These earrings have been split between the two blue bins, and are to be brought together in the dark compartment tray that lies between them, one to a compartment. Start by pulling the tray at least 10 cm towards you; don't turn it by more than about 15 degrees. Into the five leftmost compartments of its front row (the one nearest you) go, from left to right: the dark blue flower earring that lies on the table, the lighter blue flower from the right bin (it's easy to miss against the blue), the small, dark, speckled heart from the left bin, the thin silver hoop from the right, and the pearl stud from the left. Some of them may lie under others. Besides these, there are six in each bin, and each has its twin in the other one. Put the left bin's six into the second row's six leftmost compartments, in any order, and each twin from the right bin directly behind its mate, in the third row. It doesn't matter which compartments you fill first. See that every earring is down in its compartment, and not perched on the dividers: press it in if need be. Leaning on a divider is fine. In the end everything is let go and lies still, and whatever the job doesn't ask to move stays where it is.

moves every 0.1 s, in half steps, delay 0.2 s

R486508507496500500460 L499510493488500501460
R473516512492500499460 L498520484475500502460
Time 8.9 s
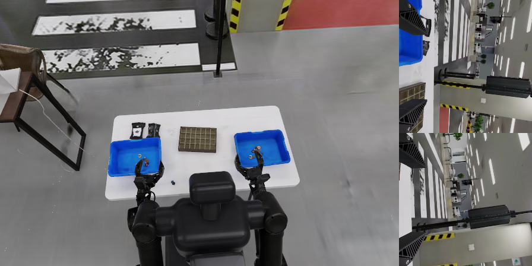C560 R561797394477486596596512524104e570787250 L434806386510507599599491491104e451786241

R448526523482502496460e529502508 L497520477462498503460e433474473
R432538531471504496475e537506516 L496522474450498504460e411482489
R403544536459500493490 L504516476447502505473
R394548543449502493500 L499508482449500506483
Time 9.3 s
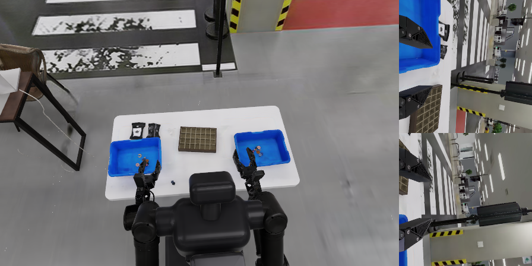C560 R555803397480498598597513520063e572788252 L433813382508531595599489495062e444785239

R392538546444504493500e475554602 L495504487449498506493e453566626
R391536548440506491500e447562649 L492504488447498505500e445570675
R386538550438504488500e443556704 L492506488445500506500e379524685
R380540554433504488500e447530750 L488512482438502507500e304450658
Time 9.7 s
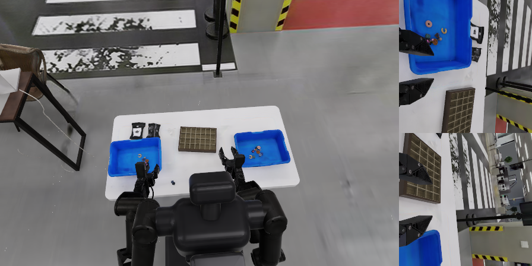C560 R536817405485538591599513511057e569794266 L434818377507564576599489500041e433790252

R384538560435502484500e463492763 L484518467424504508500e257388655
R388550560428502484500e475452769 L475522452408502510500e245342672
R386560561427502483500e472418761 L456536432391496513500e267316686
R392568562426504480500e467380754 L432552416380490519500e308304693
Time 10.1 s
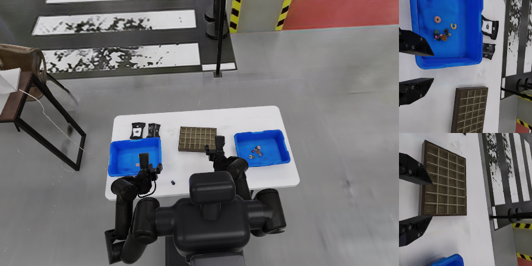C560 R516827412490572569599512502057e561799304 L439819379509576564599489499041e415789272

R427570555442506479500e468376702 L410562406382486525500e359316672
R463570549456506481500e470376653 L398562409394484528500e410342640
R496554538476504485500e479412591 L409546434433484523500e448390578
R511532525491502490500 L441530461469488515500e471434526
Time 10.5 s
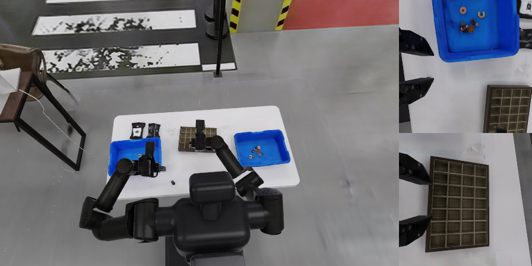C560 R495839420495594535600506498057e556784340 L441826371509597521600490500041e391770295

R501516507 L480514487493496506500
R499504502 L500502496
hold
hold
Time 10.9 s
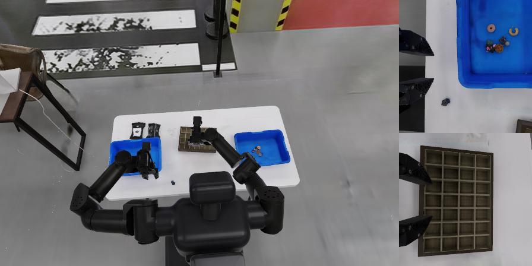C560 R496845424501596527600500496057e553773351 L431831364501600500600500507041e385757303

hold
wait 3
R499516506500502500500 L509504500500498500488
R501534512500504500500 L517508501500494500488
R509546510 L529516498500486500492
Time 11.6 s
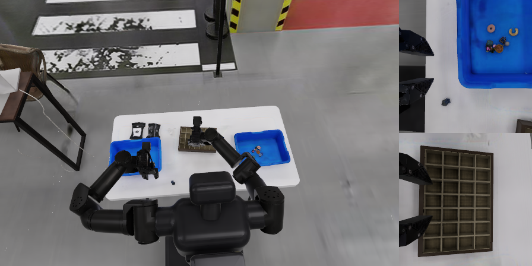C560 R496846424501596527600501496057e553772351 L431831364501600500600499508039e385757303

R508550506 L537522496500480500500e501498507
R507536503 L549526493498472499500e502500510
R508522501 L552528497499462502500
R506510496 L560530494498458499500
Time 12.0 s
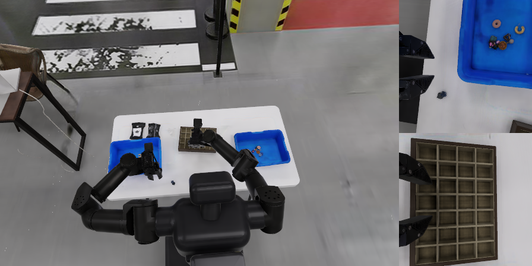C560 R496855426500596527600501494057e551770353 L438834364501600501598499521030e386759304

R505506489 L559532489498458499500
R512504464 L559532491498458499500e523532512
R517504442 L563532491498458499500e527532518
R514506429 L554530496500466500500
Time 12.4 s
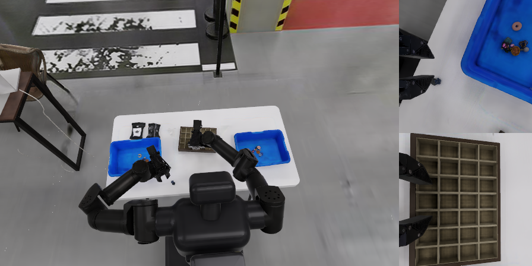C560 R496856424501596528600500494057e553771352 L449840364500600501586499552030e390766305

R511504426e564534469 L555530494499472497500
R513504427e563526471 L534534493498484499500
R517504427 L518536493497494501500e507500518
R514504423 L502530496e497486523
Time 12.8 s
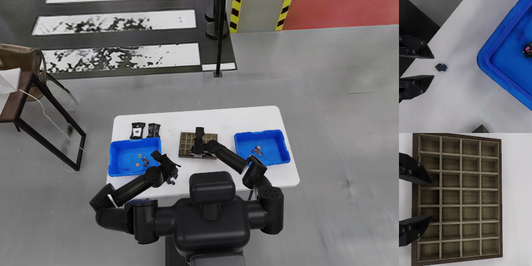C560 R499856411501596528600501493057e565779346 L460845364501600501571499570030e396773307

R514504423 L496518500
R515504426 L496510498
R515504426e544512469 L498506499
R516504428e544508474 Le491482516
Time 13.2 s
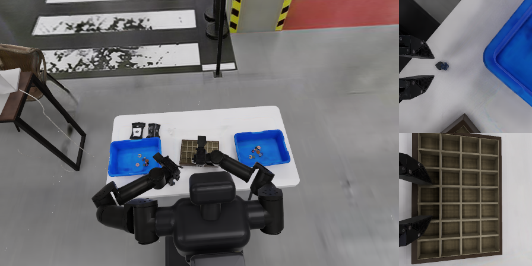C560 R502856397501596528600501494057e574784339 L461850364500600500570499572030e397772310

R517504431 Le489476519
R512504448
R508504466
R506496487
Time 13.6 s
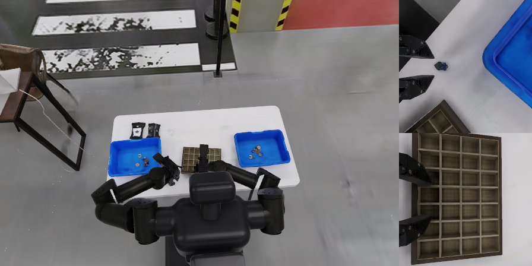C560 R505857383501596528600501494057e581787333 L461851364500600500569500572030e396770312

R505492498e510488513 Le491478516
R508466501e517480521 Le489474519
R512438503
R551436514500500500500
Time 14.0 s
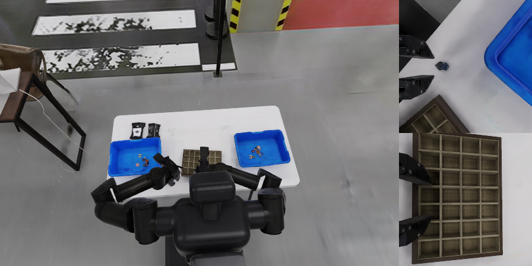C560 R505855380501596527600501494057e584786333 L461851364500600500570500572030e396769313

R594446524498498499500
R624454535495498498500e602430512
R623456534492496499500e600418511 Le493478516
R629460539493494497500 Le492476518
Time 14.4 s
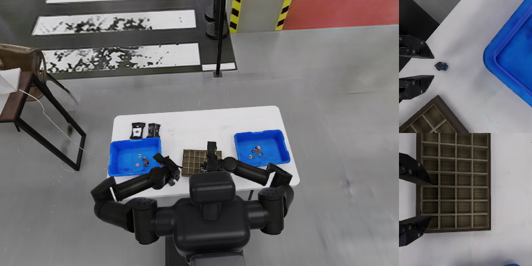C560 R518844382501597524600500495057e596778335 L461851364500600500570500572030e395767314

R628464537490494498500
R634470539490496498500
R635476540489496500500
R636486538487496499500e541436496
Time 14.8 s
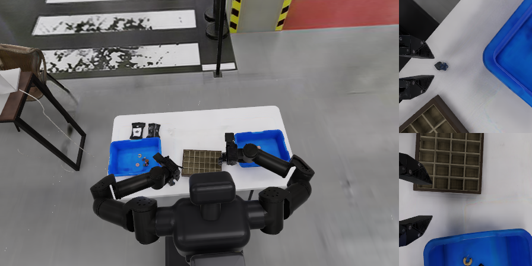C560 R543837388500599515600500500057e613763336 L461851364500600500570500572030e395765317

R638494539488498497500e528448501 Le495478515
R637498536491498496500 Le495478517
R631498534490498498500
R614498528492500499500
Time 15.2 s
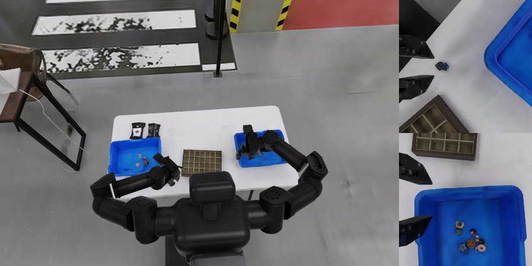C560 R570835395499600506600501505057e620752335 L461851364500600500570500572030e394764318

R597496528496500498500
R564496517
R540496513497502501500 Le496482514
R519498506 Le497482512
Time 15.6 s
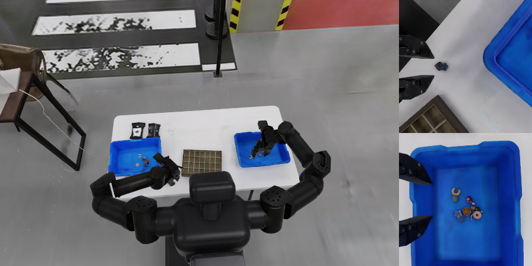C560 R591835400500600501600500507057e621748337 L461851364500600500570500572030e394763319

R507498505
hold
hold
hold
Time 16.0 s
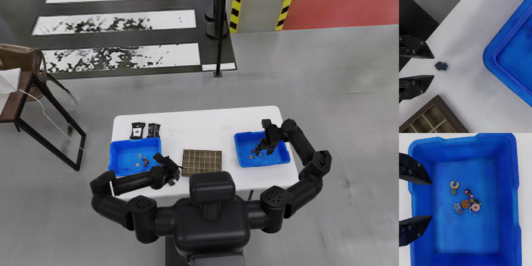C560 R595835401499600500600501506057e620747338 L461851364500600500570500572030e394761320

hold
hold
hold
hold
L497504501
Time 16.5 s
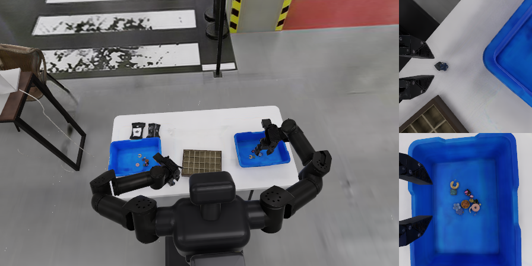C560 R595834401499600500600501506057e620747338 L461851364500600500570500572030e394761320

L496510505
L494512504
L494512504
L494514504
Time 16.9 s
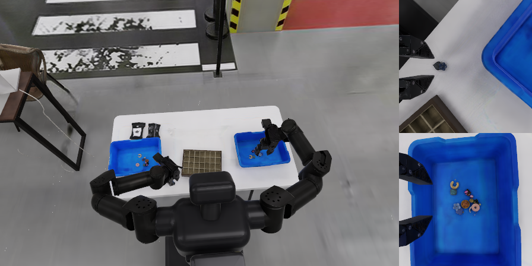C560 R595834401499600500600501506057e620747338 L461852364500600500570499572030e394761320

L495514502
L496514500e500492509
L497516501e500492509
L496512505
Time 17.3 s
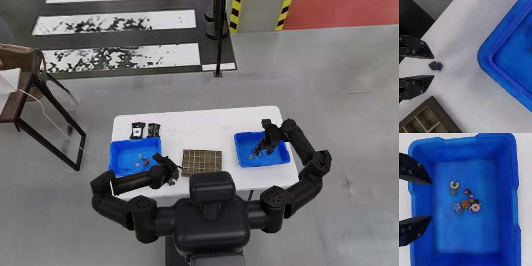C560 R595834401499600500600501506057e620747338 L460854365500600500570499572030e394761320

L497514501
L500516500
L498516499
L498516499
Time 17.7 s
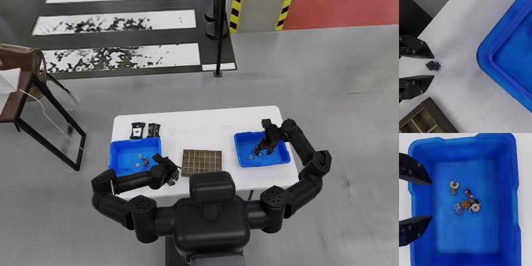C560 R595834401499600500600501506057e620747338 L459856365500600500569499572030e395760322

L498516499
L499512497
L501508498
L500506500
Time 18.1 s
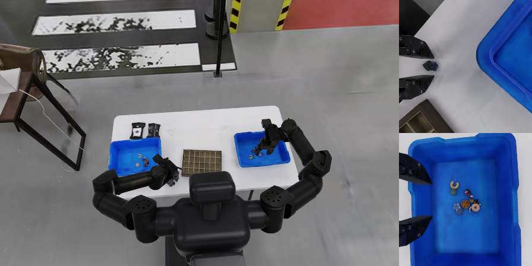C560 R595834401499600500600501506057e620747338 L459859365500600500569500572030e395761322

L500508500
L498508499
L499508497
L499508497
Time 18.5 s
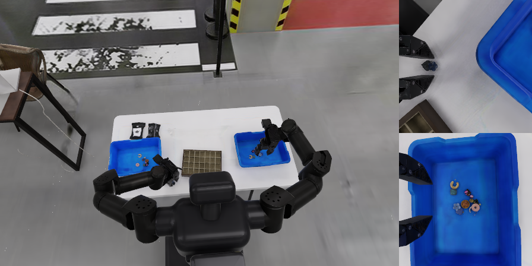C560 R595834401499600500600501506057e620747338 L459860366500600500569500572030e395761322

L501508498e501494507
L500508500e501494507
L500500500
L500500500
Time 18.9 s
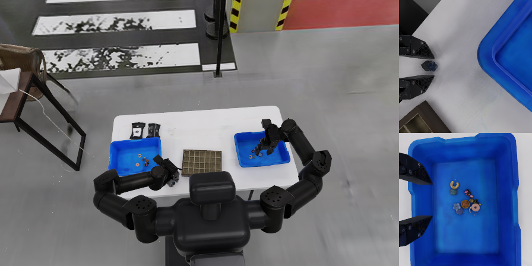C560 R595834401499600500600501506057e620747338 L460861365500600500570499572030e396761323

hold
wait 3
R495506507500506500468 L500500500500500500482
R492510514500514500468 L500498500500500500482
R483518523500530500477 L498498499500500500487
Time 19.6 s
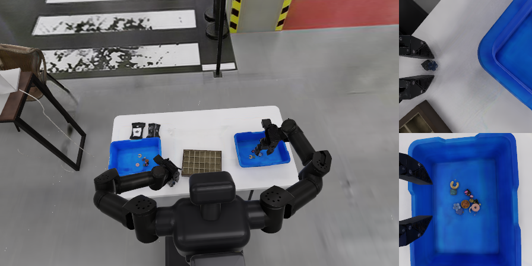C560 R595834401499600500600501505053e620747339 L460861365500600500570500572028e396761323

R481526529500544500492 L498500499500500500493
R480530526498548499500 L500500500500500500493
R481528522498550499500 L501500498500500500493
R478528525498550499500 L501484498
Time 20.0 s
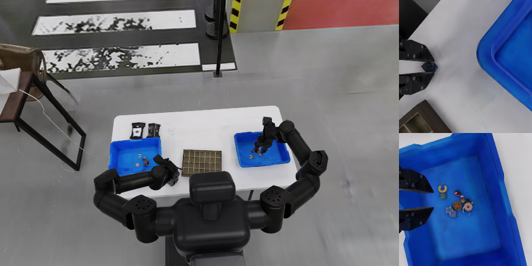C560 R591838407499600501598501481026e618750340 L459861366500600500570500572020e396761323

R477528527498550499500 L501470498
R480534520499542502500 L503446508501510498490
R488540512500532500500 L505428513501518498490
R494534504500516500500 L514432532503532499490
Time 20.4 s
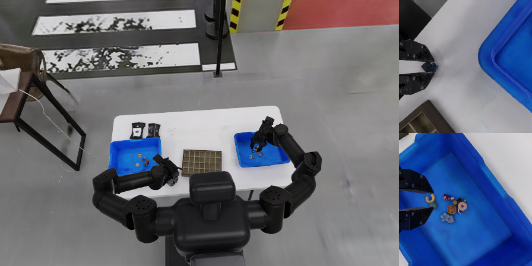C560 R587843413500600501585500447025e615755340 L459857365500600499571500571020e395759323

R496524498 L522448545503542499490
R503512497 L516466544503530499490
R500506496 L509478534502514501490
R499504497 L504492517502506501490
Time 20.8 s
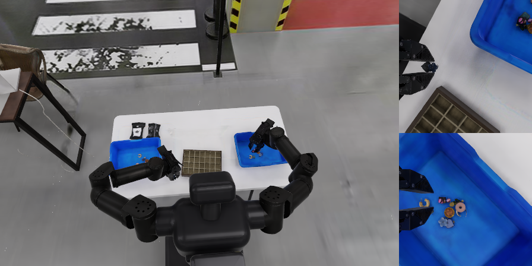C560 R586848415500600501578500438025e613758340 L462845370501600499585500552020e394754326

R499504497 L500496509e501490507
R499504497 Le499490506
hold
Re500492504
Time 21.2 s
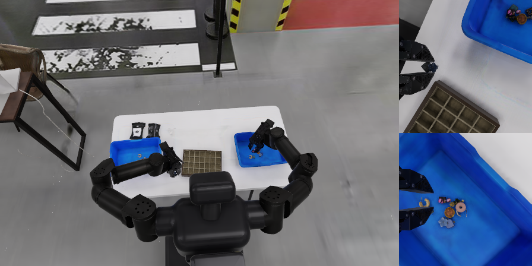C560 R586849415500600501578500438025e612758341 L463843373501600500587499548020e395752329

Re500492504
R504496502
R504496502
hold
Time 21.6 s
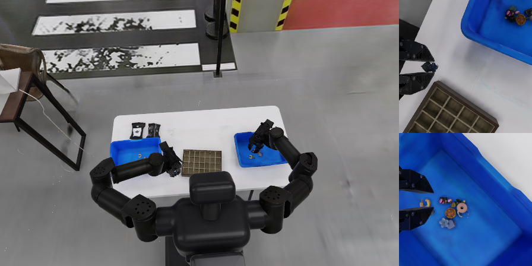C560 R585849414500600501579500438025e613757341 L463843373500600500587499548020e395751329

hold
hold
hold
R502512505 L516504509
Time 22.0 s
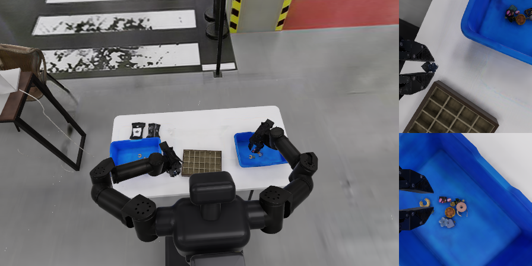C560 R586849414500600501579500438025e613757341 L463843373501600500587499548020e395752330

R507524510 L531506518
R505538509 L554510532500498500490
R506546507 L566514544499496502490
R504540502 L556528536
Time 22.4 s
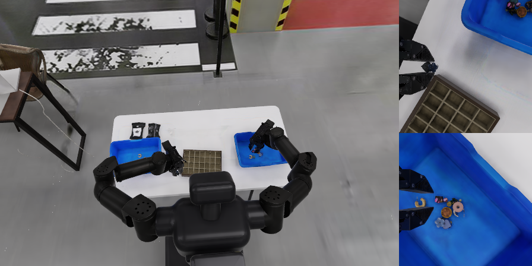C560 R587852416500600501578501438025e611758342 L468844376501600501587499549020e399753333

R501528498 L536538527500496500490
R498518499 L513536510
R496516498 L502528501e512498512
R498514499 L497520501e507490510
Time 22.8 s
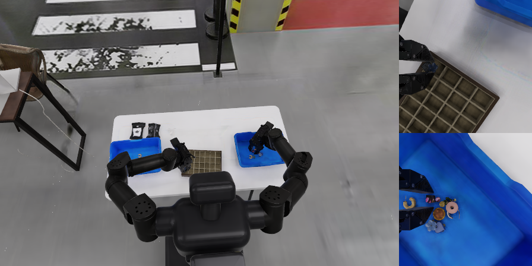C560 R588859416500600501578501438025e607760344 L478849382501600501586499550020e409757340

R496512498 L497512503
R497508497 L497506501
R497508497
R498508495
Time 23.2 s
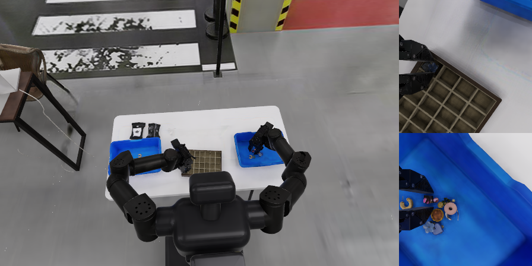C560 R588860417500600501578501438025e606760345 L478853382501600500586499551020e410757341

R498508495
R498508495
R498508495
R498508495
R498508495
R498502495497498501483 L500502500500500500514
R498498495497498501483 L500502500500500500514
R495498496498500499488 L500500500500500500511
R495500498500500500495
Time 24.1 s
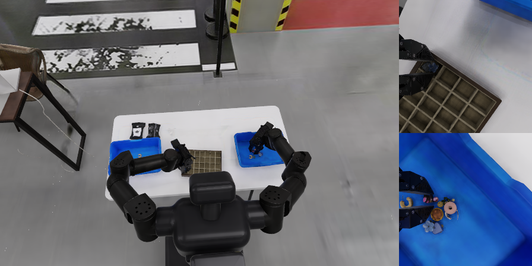C560 R588860417500600501578500438018e606760345 L478853382501600500586499551025e410757341

R496502498500500500495 L500482500
R501502498500500500495 L497466501
R501492498 L470444509
R501482498 L442434512
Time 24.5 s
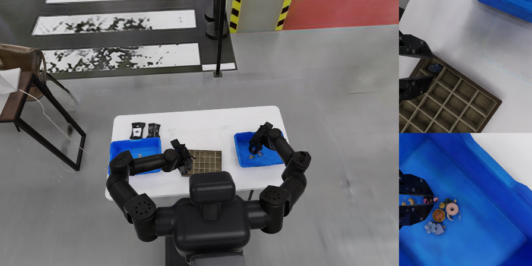C560 R587860416500600500579500438014e606760345 L478851382500600500586500551032e409756341

R497466501 L411436518
R496454500 L398442518501504498500
R487446501 L382456520
R480442500 L378468525
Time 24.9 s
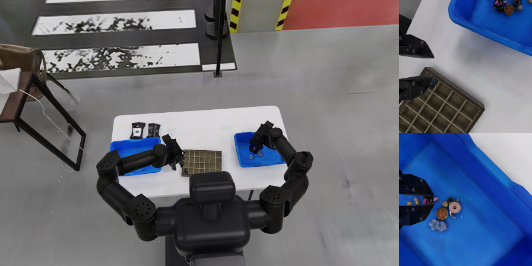C560 R587855416500600500579500438014e609759344 L464840383501600499587500550032e400749336

R470444498 L374484523502500501500
R469446497 L374492523
R471454496 L370506522501500503500
R477462497 L371516520499502502500
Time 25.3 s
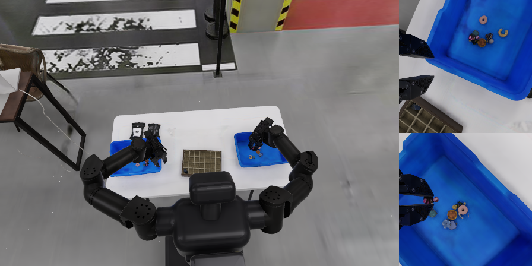C560 R583844415500600500578500438014e613756342 L439835387501600500588499548032e390741327

R486474498 L376528518
R489480500500500500504 L378536518e503516499
R496490500500500500490e504482506 L405542513e508522506
R499496502e506480507 L431546507
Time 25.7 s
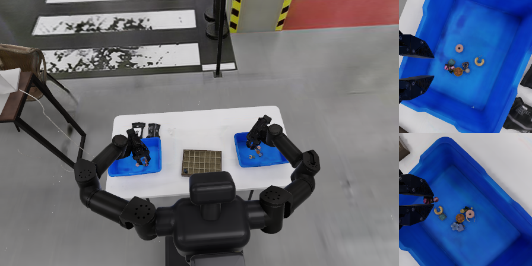C560 R579838414500600500579500438014e614755341 L414839391501600500589499546032e388740324

R504498502501500498504 L465538504
R500500500 L485532500
L501518498
L499506497
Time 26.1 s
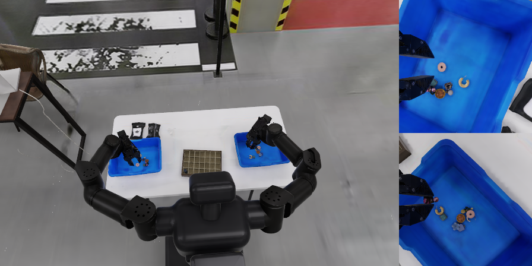C560 R579837414500600500578500438014e615752341 L401847393501600500588499547032e390744326

hold
hold
hold
hold
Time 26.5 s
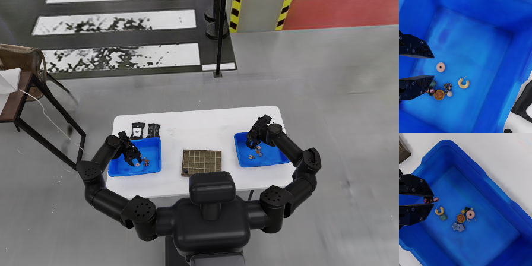C560 R579837414500600500578500438014e615752341 L401849393501600500588500547032e391745327

R482494496500498500500 L498508504
R464490493500494500500 L496516509
R426490485500488500500 L494530508
R393492479500484500500 L493538510
R369498475499476502500 L495536502
R363504473497470501500e450510539 L496528498
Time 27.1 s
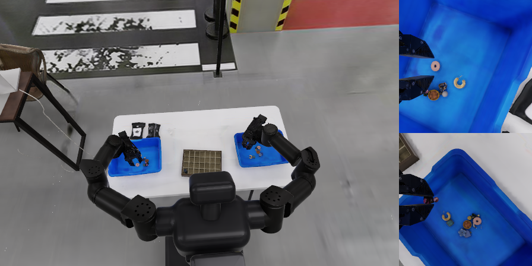C560 R569835412501600501581500442014e613753343 L401853395501600500588499547032e393746330

R362514472500468500500e439508543 L496520498
R365520473500468500500 L500514500
R366528472500470500500 L498512499
R369532475500472500500 L498512499
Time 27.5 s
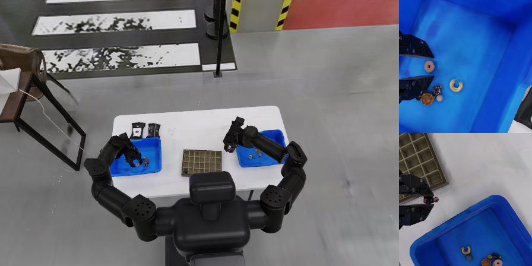C560 R541837407500600500591500460014e602756350 L401858395501600500588499547032e396749332

R374534473500476500500 L498510499
R380532475500480500500 L500508500
R411536483500488500500e423500521 L498504499
R441544489500494500500e441498515
